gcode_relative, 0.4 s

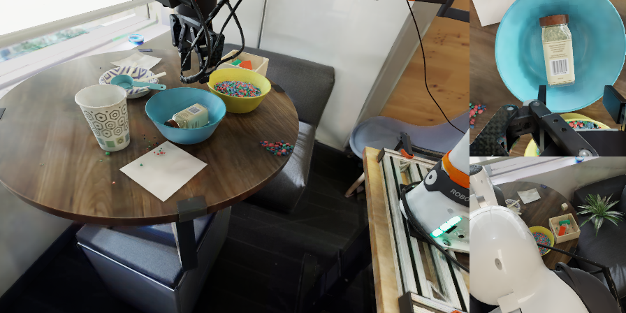R 605 59 136, 3 1 -100, 89 -46 2, 64. Camera 372 517 365, 19 -72 -67, -93 -34 10

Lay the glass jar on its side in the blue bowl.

G91 G1 X0.3 Y0.4 Z0.6 A0.3 B-0.2 C-0.1 S64.0
